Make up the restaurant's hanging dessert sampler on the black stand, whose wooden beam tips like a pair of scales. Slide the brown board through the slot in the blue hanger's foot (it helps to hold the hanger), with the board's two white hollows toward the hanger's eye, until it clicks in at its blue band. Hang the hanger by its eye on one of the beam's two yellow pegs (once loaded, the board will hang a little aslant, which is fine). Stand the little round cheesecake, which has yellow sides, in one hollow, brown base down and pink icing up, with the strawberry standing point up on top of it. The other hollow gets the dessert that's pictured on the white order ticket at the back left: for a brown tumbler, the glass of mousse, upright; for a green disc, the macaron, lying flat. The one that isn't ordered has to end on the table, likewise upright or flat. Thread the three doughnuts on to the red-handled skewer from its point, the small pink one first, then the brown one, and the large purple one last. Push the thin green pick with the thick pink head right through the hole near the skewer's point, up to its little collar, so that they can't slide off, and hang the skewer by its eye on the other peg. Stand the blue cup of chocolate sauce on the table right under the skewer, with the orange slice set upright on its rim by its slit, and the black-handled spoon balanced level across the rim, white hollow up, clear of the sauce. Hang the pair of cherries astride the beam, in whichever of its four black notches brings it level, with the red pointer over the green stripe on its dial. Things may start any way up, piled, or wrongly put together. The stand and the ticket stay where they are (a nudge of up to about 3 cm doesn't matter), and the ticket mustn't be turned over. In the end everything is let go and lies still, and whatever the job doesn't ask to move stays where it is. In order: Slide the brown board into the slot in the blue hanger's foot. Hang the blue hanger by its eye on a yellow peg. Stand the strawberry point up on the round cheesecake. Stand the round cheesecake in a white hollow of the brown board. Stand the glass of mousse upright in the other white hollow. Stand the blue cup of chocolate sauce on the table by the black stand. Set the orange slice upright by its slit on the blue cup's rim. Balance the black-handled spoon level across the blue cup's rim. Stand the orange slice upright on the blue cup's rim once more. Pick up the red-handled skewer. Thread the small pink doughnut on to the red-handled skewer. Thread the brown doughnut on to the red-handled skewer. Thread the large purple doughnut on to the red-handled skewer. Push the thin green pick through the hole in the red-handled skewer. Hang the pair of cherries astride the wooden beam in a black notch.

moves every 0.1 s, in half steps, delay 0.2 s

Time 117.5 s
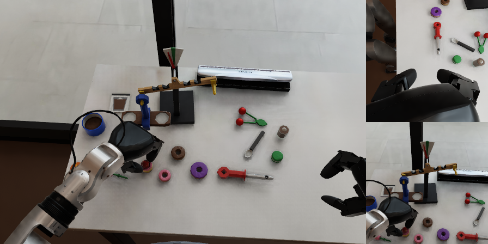C560 R567646300445582516515491598034e574615230 L476670323518597481572500569021e434637269

L500494507503500499506
L500494507504500498505
L501494505504500498505
L500494507504500498505
L500494507503498499505
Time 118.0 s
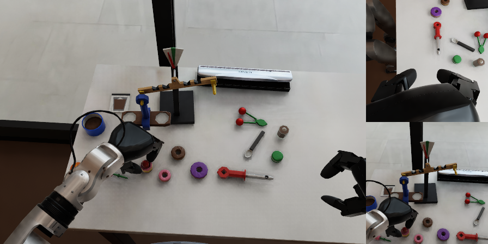C560 R567646300445582516515491598034e574615230 L475670323518597481572500569023e434637269

L500494507503498499505
L500494507503498499505
L503492506503500499505
L503492506503500499505
L503494506503500499505
L504494505504500498505
L504494505504500498505
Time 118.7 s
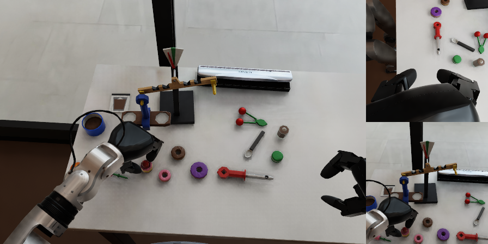C560 R567646300445582516515491598034e574615230 L475670323517597481572501569023e434637269

L504494505
L502494504
L502494504
L502496504
L502496504
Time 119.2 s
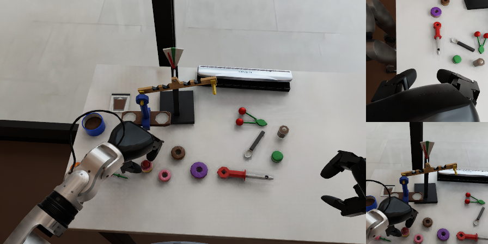C560 R567646300445582516515491598034e574615230 L476670323518597482572500569024e434636270

L501496503
L501496503
L501496503
L501496503
L501496503
L501498503
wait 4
L497474505
L496450507
L474434508500500500513
L455432506498500499513
L452452502498502499520
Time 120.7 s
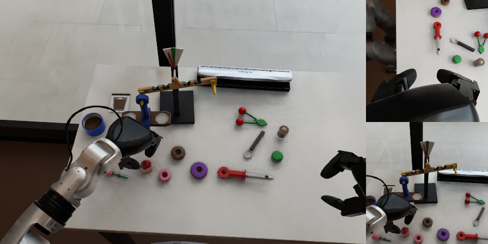C560 R567646300445582516515491598033e574615230 L474665324518597483572499569024e433635270

L469468501499502497518
L483482502499502497514
L480488502499500497511
L481492501498500499508
